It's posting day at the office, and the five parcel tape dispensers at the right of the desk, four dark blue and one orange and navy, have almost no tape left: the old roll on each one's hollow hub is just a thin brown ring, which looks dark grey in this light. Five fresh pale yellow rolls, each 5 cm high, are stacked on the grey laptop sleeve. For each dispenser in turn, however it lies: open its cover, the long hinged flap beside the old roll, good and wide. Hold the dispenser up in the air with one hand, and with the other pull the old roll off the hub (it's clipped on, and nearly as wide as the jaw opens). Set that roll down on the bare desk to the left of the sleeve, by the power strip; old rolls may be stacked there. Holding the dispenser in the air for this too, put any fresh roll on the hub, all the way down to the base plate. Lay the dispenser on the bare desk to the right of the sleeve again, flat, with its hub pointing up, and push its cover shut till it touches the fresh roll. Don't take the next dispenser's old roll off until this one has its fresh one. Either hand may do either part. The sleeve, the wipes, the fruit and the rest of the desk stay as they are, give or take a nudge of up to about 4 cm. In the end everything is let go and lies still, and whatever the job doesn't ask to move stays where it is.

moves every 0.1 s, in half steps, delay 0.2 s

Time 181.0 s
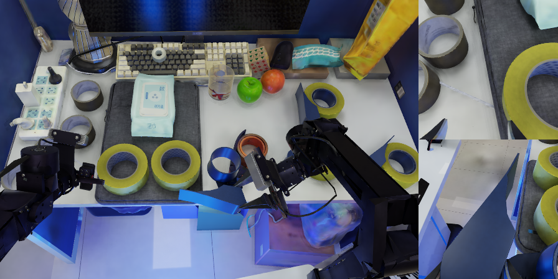C559 R526677315417548471469505595041 L438685340509572569598505482046

L579496512492528498500
L579498512492528498500
L578498510492530498500
L578496510494530501500
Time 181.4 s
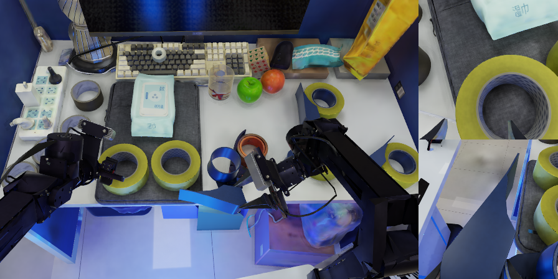C559 R526677315417548471469505595041 L452684343520575563594504466046

L580496508494530501500
L580494506492530500500
L573494503492528498500
L549496498494520499500
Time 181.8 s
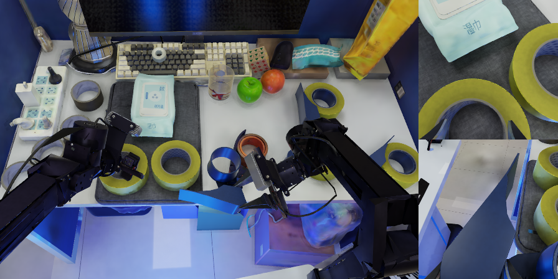C559 R526677315417548471469505595041 L466684346530577557587503450046

L542498496494518499500
L541496498494516499500
L542496496496518499500
L534496495496516499500
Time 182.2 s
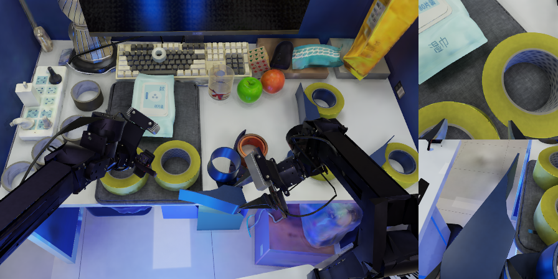C559 R526677315417548471469505595041 L474683347535578551581501442046

L527496495496512499500
L526496495496510499500
L524496493496510499500
L524496495496510497500
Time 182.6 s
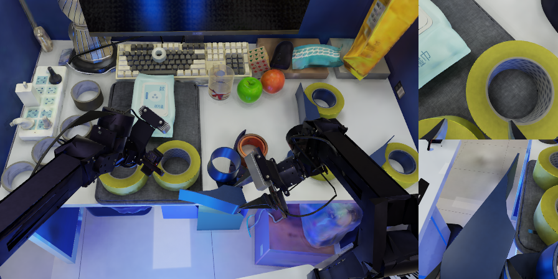C559 R526677315417548471469505595041 L478683348538579548578501437046

L524496495496510497500
L522496494498510498500
L516498493498508500500
L512498492498506500500
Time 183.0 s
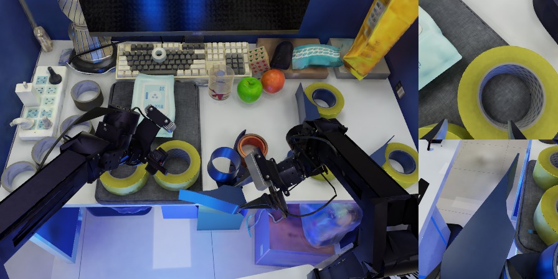C559 R526677315417548471469505595041 L481683348540579546576500434046

L507498493
L507496493
L507496495
L507498495
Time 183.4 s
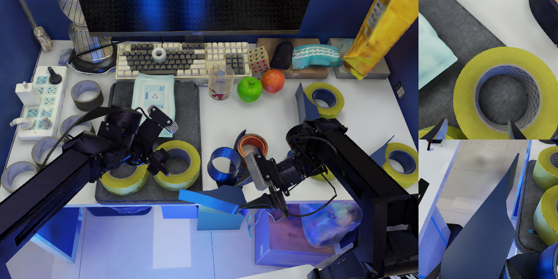C559 R526677315417548471469505595041 L482683348540580546575500434046

L505498495
L503500495
hold
hold
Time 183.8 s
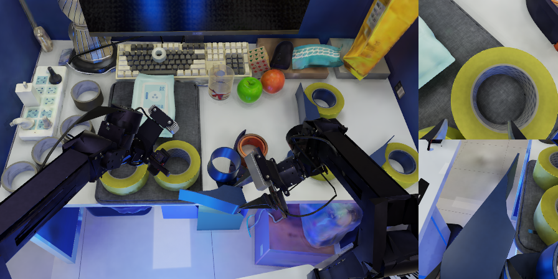C559 R526677315417548471469505595041 L482683347541580544574499433046

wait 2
L499516516500490500500
L498534532500482500500
L498548542500474500500
L496544542500474500500
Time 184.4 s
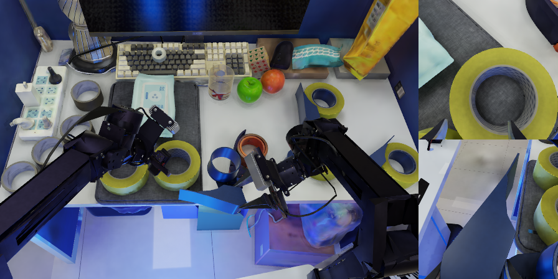C559 R526677315417548471469505595041 L483685349540580545576499435046

L497532534502480498500
L497528526502488498500
L500522518504492499500
L497526514502494500500
